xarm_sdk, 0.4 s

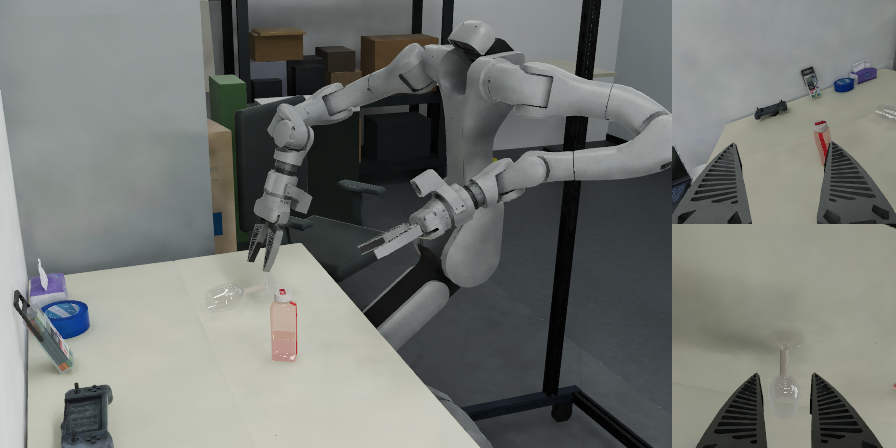R 504 -144 109, 33 9 -94, -27 96 0, 67. L 362 265 275, 93 2 -37, -11 -95 -31, 118. Camera 947 1693 898, -31 -89 -34, -94 33 0
right.set_servo_cartesian([503.9, -144.3, 108.9, -180.0, 20.0, -164.2])
right.set_gripper_position(477)
left.set_servo_cartesian([361.6, 265.1, 275.3, -140.6, -61.2, -42.2])
left.set_gripper_position(839)

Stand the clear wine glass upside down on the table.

right.set_servo_cartesian([505.8, -143.0, 104.5, -180.0, 20.1, -163.7])
right.set_gripper_position(445)
